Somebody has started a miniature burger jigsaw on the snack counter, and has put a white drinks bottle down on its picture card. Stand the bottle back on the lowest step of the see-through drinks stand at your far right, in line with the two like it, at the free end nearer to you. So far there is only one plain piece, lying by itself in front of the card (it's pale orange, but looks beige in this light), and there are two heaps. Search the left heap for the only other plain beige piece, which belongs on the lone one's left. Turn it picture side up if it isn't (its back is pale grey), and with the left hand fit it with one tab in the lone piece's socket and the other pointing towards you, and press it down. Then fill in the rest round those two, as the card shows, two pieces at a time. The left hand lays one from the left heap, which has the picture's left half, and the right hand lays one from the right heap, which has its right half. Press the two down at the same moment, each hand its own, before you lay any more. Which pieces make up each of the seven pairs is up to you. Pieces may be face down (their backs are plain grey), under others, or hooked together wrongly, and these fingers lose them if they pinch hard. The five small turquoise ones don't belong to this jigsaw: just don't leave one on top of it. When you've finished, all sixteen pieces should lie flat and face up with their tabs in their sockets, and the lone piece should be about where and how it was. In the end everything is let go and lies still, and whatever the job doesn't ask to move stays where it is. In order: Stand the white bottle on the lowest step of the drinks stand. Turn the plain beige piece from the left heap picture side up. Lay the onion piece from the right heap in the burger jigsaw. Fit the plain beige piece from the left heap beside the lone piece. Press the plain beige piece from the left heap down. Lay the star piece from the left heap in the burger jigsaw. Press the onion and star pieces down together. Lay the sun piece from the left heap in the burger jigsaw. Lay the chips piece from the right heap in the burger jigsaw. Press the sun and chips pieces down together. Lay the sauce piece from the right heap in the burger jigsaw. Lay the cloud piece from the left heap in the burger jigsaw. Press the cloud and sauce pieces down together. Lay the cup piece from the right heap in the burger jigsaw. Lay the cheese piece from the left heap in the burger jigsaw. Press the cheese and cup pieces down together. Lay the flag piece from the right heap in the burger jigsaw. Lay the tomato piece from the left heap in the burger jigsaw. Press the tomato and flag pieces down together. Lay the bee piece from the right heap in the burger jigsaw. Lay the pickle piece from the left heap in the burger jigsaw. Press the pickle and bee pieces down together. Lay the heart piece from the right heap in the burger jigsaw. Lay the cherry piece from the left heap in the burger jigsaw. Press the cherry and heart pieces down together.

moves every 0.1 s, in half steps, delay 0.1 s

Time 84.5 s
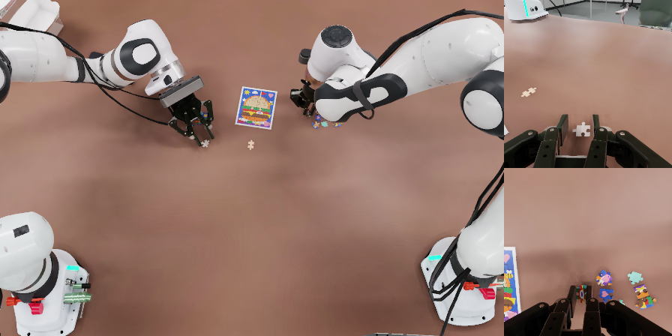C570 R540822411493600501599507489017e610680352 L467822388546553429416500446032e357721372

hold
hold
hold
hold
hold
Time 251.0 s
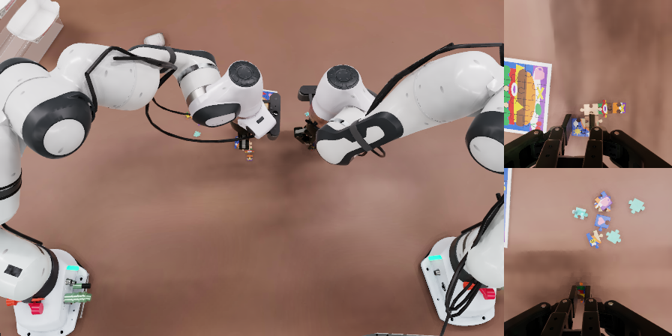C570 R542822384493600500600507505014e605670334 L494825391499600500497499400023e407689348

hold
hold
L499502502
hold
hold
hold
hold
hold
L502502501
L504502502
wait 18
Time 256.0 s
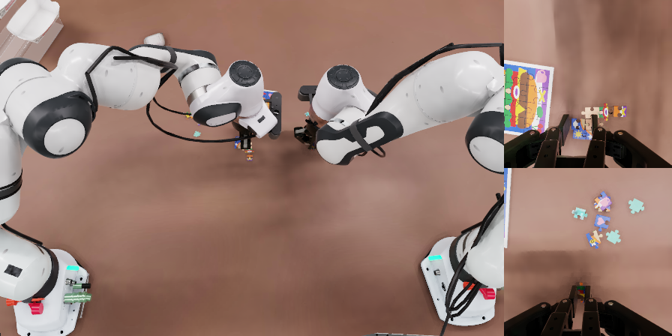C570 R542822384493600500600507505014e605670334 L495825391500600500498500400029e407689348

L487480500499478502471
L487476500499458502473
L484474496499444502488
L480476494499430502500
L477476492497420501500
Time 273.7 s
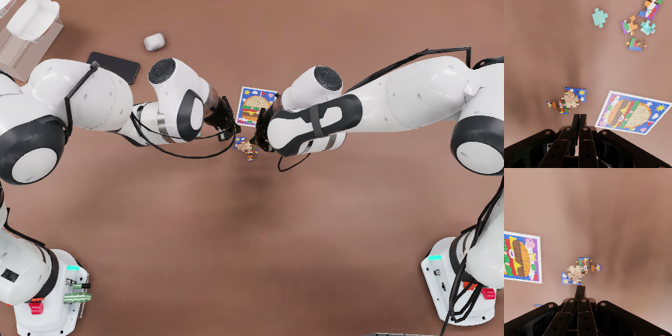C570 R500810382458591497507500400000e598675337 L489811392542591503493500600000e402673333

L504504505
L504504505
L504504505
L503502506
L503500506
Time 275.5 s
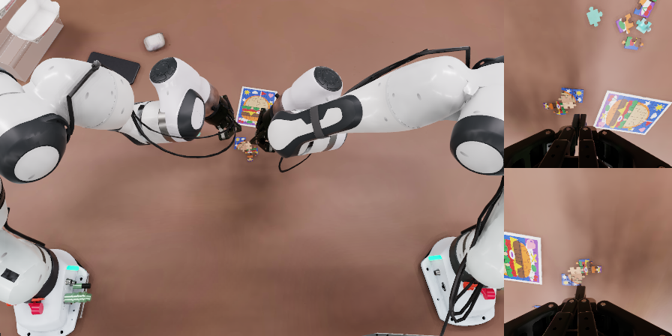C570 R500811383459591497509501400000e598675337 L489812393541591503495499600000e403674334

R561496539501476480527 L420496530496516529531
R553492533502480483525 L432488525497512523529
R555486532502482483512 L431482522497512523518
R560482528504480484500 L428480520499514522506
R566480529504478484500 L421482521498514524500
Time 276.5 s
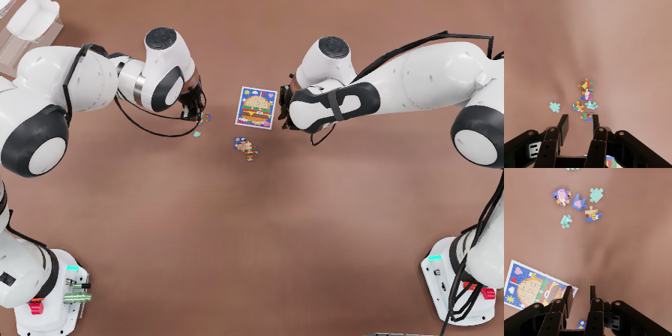C570 R522813400479598497535505406027e601674339 L460816408511599499518499598031e401674335

R588486543507472483500 L458516511502510522500
R587492544507470483500 L471528507500506516500
R586494544509470482500 L479534505499502511500
R576496536508472484500 L488532505499500506500
R565504528508476486500 L494528508
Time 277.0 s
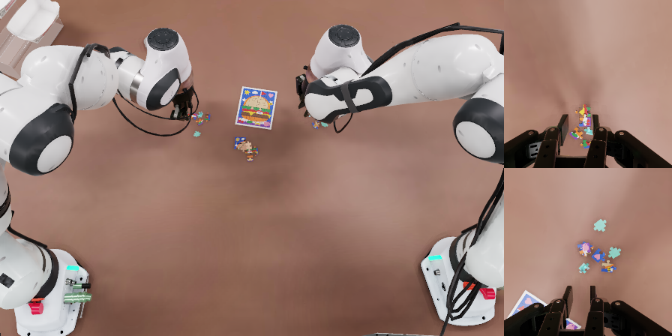C570 R538815410489599502550507414027e604674341 L452821410502600500524500597031e403676336

R553510519505478487500 L497520510
R547516514504482488500 L500516509
R536514505502486492500 L500508509
R526518503500490496500 L502502508
R520518501501494498500 L502496508
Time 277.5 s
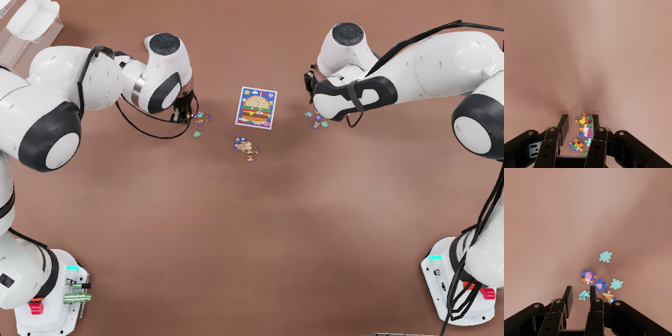C570 R545817414495600505559506420027e604675342 L451825410501600499523500597031e404678338

R516518504 L502494508
R518518505 L502494508
R517512502 L501494507
R515510501 L500496504
R512510502
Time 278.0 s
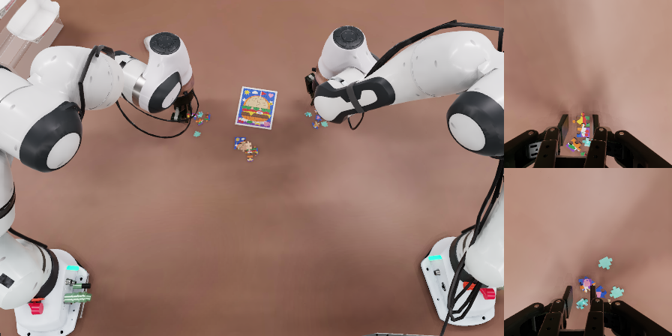C570 R546821415496600505560506420027e603676344 L452825411501600500523500597031e405678338

R512512502
R512508502
R512504502
R512500502
R510498503
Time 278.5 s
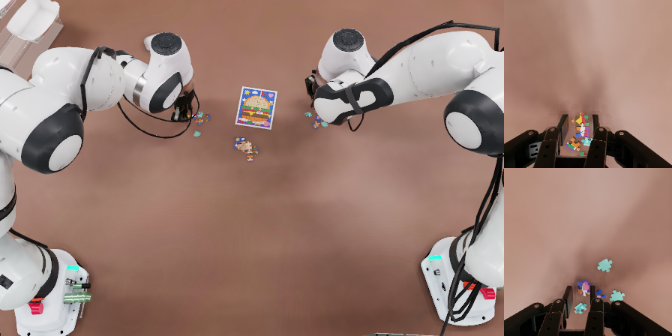C570 R547823415496600505560506420027e603677345 L452825411500600501524499597031e405678337

R508496502
R505496498
R502496496
R498496495
R498496495
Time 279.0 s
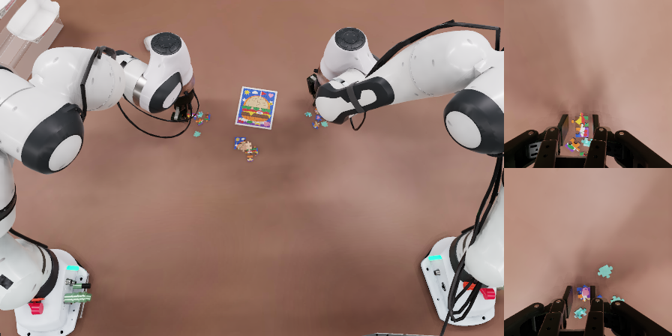C570 R548823416496600505561506421027e603677345 L452825411500600501524499597031e405678337

R498496495
R500496496
R502496496
R502496496
R502496496
R500496496
R499496497
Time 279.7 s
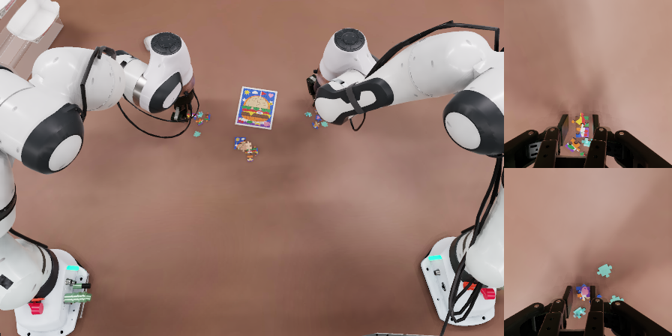C570 R548823415496600505562506421027e602677345 L451825411500600501524499597031e405678337

R499496497
hold
hold
hold
hold
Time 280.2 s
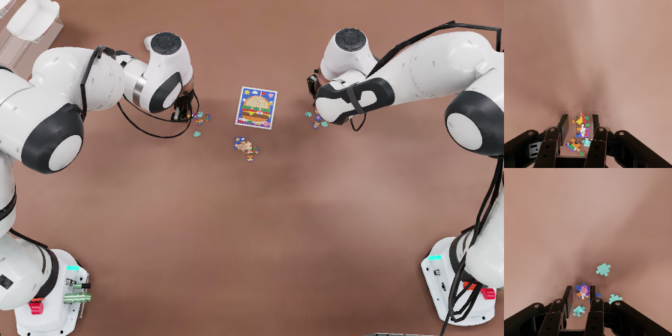C570 R548823415496600505561506421027e603677344 L451825411500600500523500597031e405678337

hold
R500504500 L502500501
R500506500 L502502501
R500508500 L502506501
R499510502 L502508501
R498510504 L502510501
R498512504 L502510501
R498512504 L504510502
R498512504 L504510502
R497512505 L505508503
R497510505 L506506506
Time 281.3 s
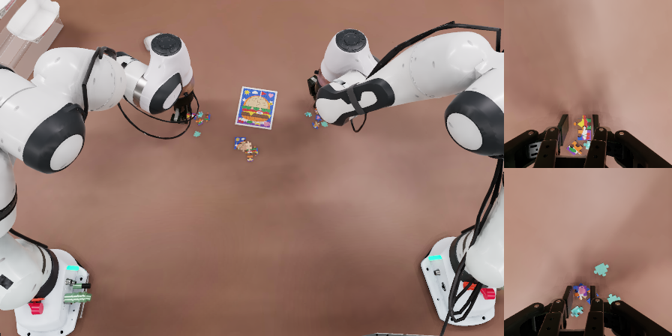C570 R549823414496600505561506421027e603677344 L451826410499600500523501597031e406679338

R497510505 L506504506
R497510505 L506504506
R497510505 L506504506
R497506505 L504504505
R495502504 L503502504
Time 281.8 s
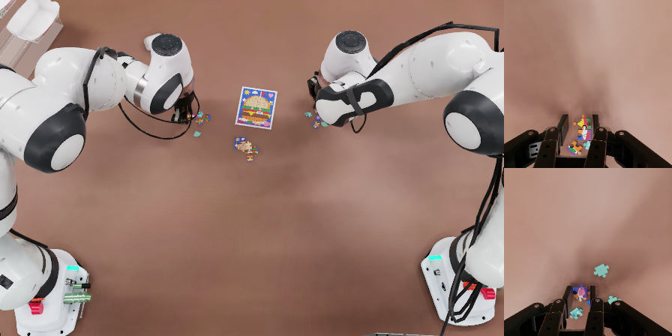C570 R549825414496600505561506421027e602677345 L451826410500600500523500597031e406679338

R495498504 L501502503
R495498504
R497500505
R499500502
hold
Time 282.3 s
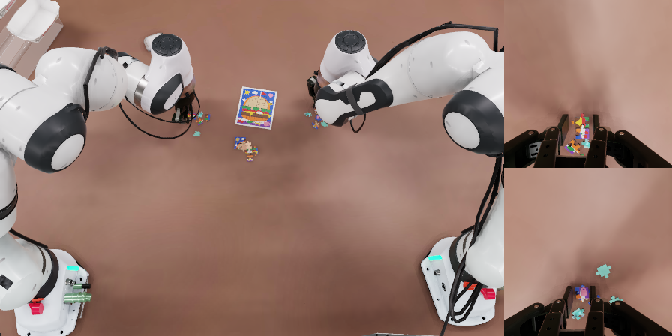C570 R548825415496600505561507421027e602677345 L452826411500600500523500597031e406679338

hold
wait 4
R501498498498498499490 L498502499500498500490
R501500498498498499490 L498502499500498500490
R500498500498498499491 L498500499500498500491
hold
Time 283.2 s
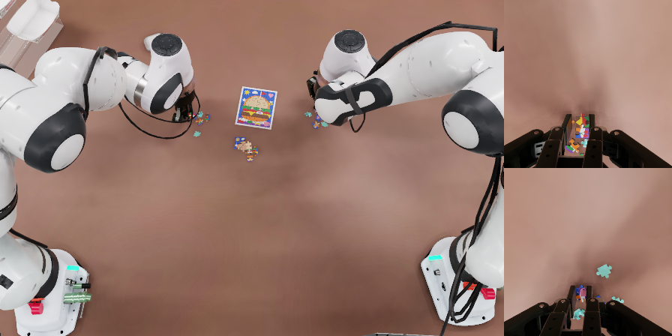C570 R548825415496600505562506421017e602678345 L452826411500600500523500597022e406679338

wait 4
R500496500 L496496498
R500492500 L496490498
R500486500 L496484498
R499482497 L496480498
R499482497 L496480498
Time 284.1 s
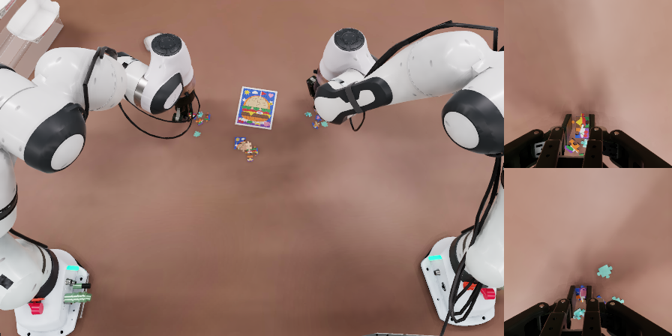C570 R548824415496600504562506422017e602678345 L452826411501600500523500597022e406679338

R500484496 L496480498
R501486494 L496480498
R502486492 L496480498
R502486492 L496480498
R504486493 L496480498
R504488493 L497482496
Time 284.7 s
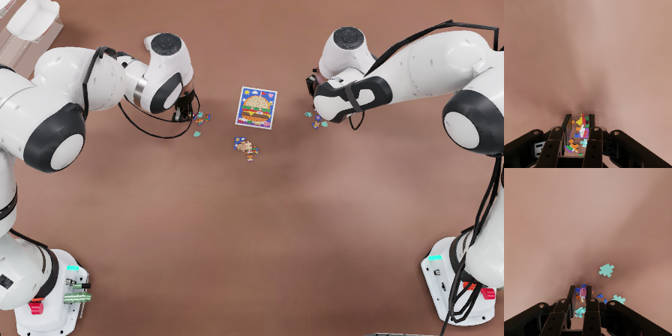C570 R548823416496600504562506422017e602677345 L452826411501600501523499597022e406679338

R506492494 L497486494
R506498494 L497492494
R506502494 L497498494
R505504496 L497502494
L497504496
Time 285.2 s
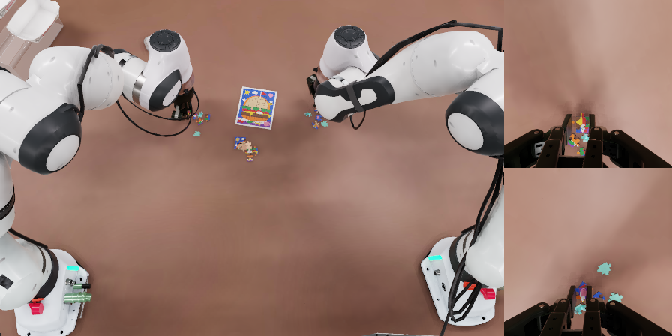C570 R548822415496600504562505422017e603676344 L452823411501600500523500597022e405677337

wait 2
R496500503
R496500503 L503500504
R498500504 L503500504
L503500504
hold
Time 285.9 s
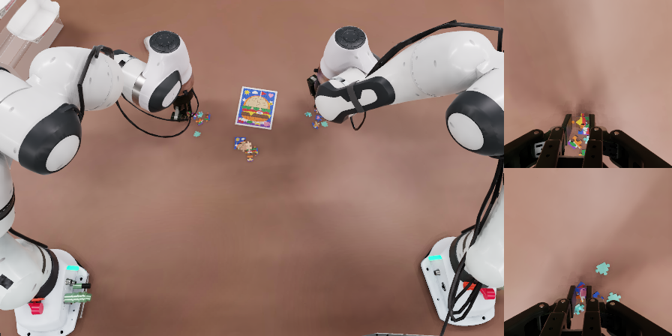C570 R548822415496600504562506422017e603676344 L451824410500600500522500597022e405677337

hold
L503500504
L501500503
R493498487500508500500 L514498496500496500500
R485492476500516500500 L525494486500492500500
R472490451500530500500 L547492471500486500500
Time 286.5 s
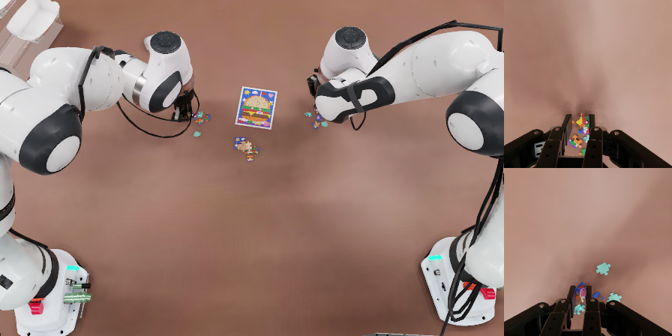C570 R548822415496600504561506421017e603676343 L452823410500600500521500598022e405677336

R458488430501540498500 L565492455500480500500
R465490438501532498500 L551494464500486500500
R465490434503530499500 L555496461500486500500
R467492435503532499500 L556496460500486500500
R471494439501532498500 L554498463500484500500
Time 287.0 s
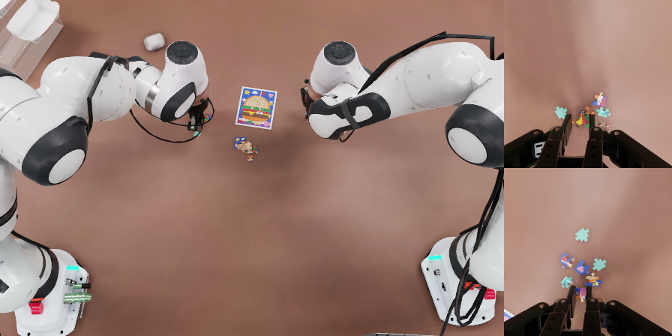C570 R541821404496600505546506411017e600674338 L463822402500600500511500599022e409677333

R468494433502532496500 L562498456499484502500
R464494428502534496500 L568500453499484502500
R464494431504532497500 L566502454497486501500
R465496434504532497500 L569504451497484501500
R470498438504534497500 L568508453497484501500
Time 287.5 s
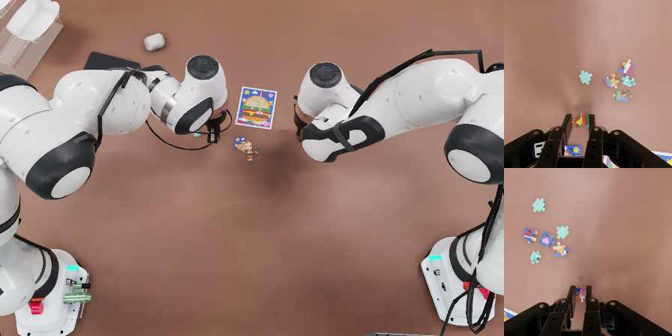C570 R533821390498600505528505404017e597673332 L475821393501600501501499600022e413677328

R475498450504532497500 L563510459496484503500
R481500463504524497500 L557516465496486503500
R486500475504518497500 L549520472496486503500
R492500485504514497500 L542522481498486504500
R494500490504512497500 L535524485498488504500
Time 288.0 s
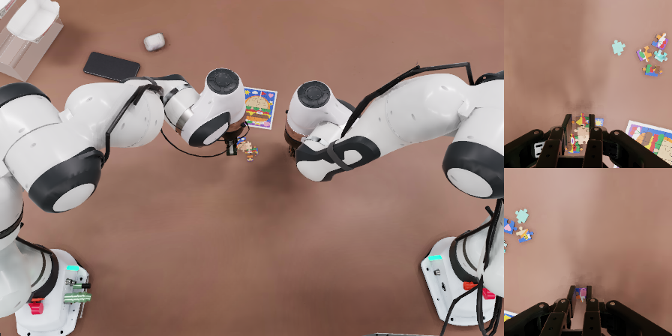C570 R528822380499600504513505401017e594672327 L486820384501600501492499600022e417677324

R497500494504508497500 L528522490496492503500
R499500497504506497500 L524524493496494503500
R500498500504504497500 L521524495496496503500
L521524495
R500498504 L522526493496496503500
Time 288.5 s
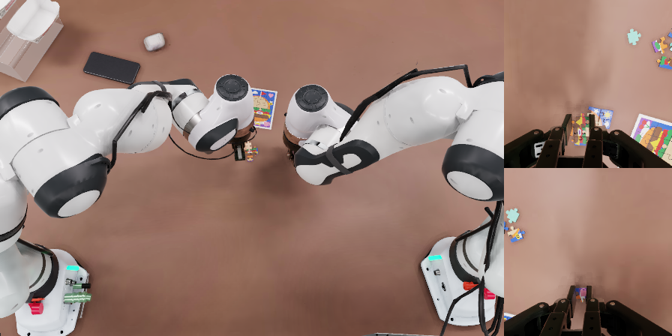C570 R527822378499600504510504401017e594672326 L490821381501600501487499599022e419679323

R500498504 L523526492
R500498504 L519524494e529522493
L513522498e526520494
L510520498
L510520498
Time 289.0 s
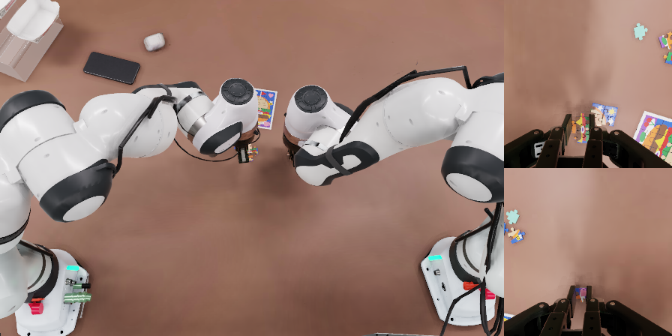C570 R527822378499600505508505400017e594672326 L492822380500600502486498599022e421680322

R500498504 L509520500
R501500503 L509520500
L508518502
L506514501
L504508502
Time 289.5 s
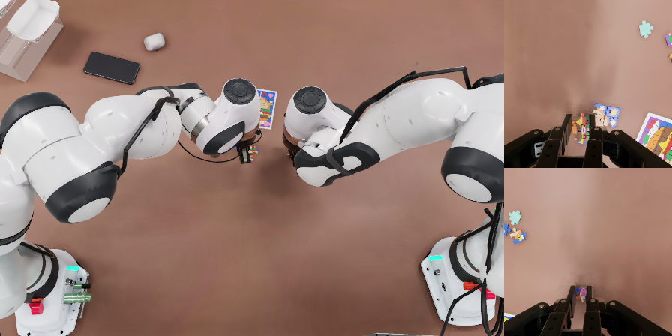C570 R527822379500600506508506401017e593672326 L493824380500600500484500599022e423681322

hold
L498496499
L498494499
L496494498
L497494496
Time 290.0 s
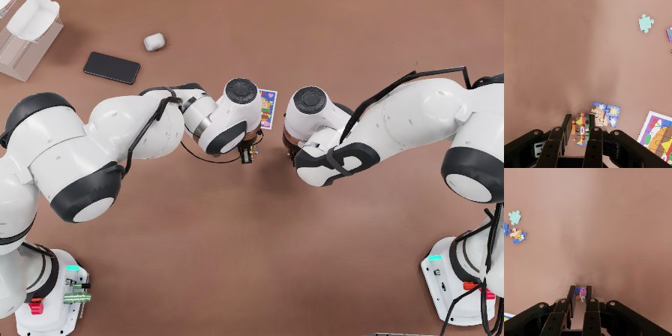C570 R527822379500600506508506401017e593672326 L494825380500600500486500599022e424683322

L497494496
L497494496
L497494496
L497494496
L497496496
L496498498
L496502498
L496504498
L496504498
L496504498
L496504498
L496504498
L496504498
L496504498
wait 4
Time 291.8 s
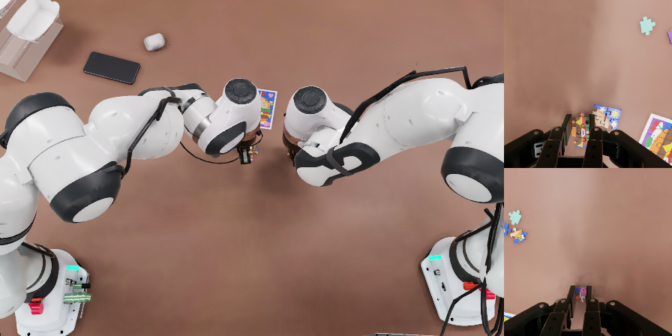C570 R527822379500600506508506401017e593672326 L493825380499600500486500599022e424683322

hold
hold
L504500502
L504500502
L504500502
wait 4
L503502499
L504502500
L504502500
L504502500
L504502500
L504502500
L504502500
hold
hold
hold
L501502503
L501502503
hold
hold
hold
L501502503
L498504504
L498504504
L498504504
hold
